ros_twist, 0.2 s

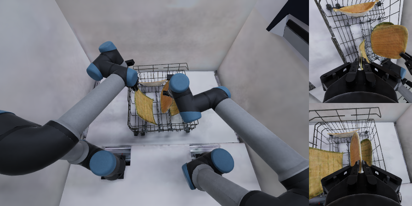R 354 -80 299, 43 -7 -90, -8 -100 4, 9. L 422 157 287, -16 -36 -92, -20 -90 38, 9. Camera -93 39 934, 53 -1 -85, -2 -100 -1

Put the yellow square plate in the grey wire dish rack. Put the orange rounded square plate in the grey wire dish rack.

right_twist: {linear: {x: 0.009, y: 0.015, z: -0.057}, angular: {x: -0.02, y: -0.01, z: 0.01}}
right_gripper: {position: 0.000}
left_twist: {linear: {x: -0.005, y: -0.015, z: -0.057}, angular: {x: 0.02, y: -0.01, z: -0.05}}
left_gripper: {position: 0.000}
